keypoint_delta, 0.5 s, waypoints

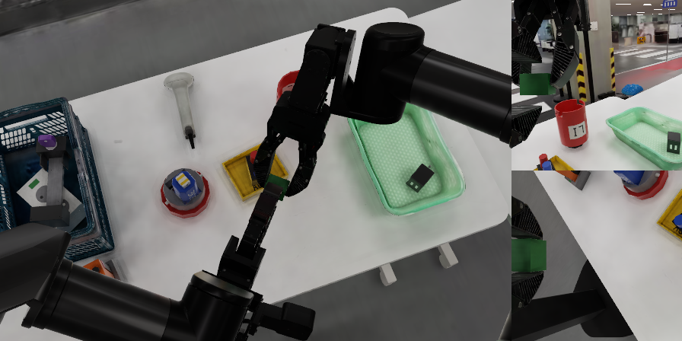R 37 862 312, -24 83 -50, 92 4 -38, 35. L 24 859 281, 36 32 88, -17 95 -28, 48. Camera 1166, 0 93 36, 100 0 0

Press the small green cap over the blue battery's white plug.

R500500500532502486468499513 L506506516501495501500504499
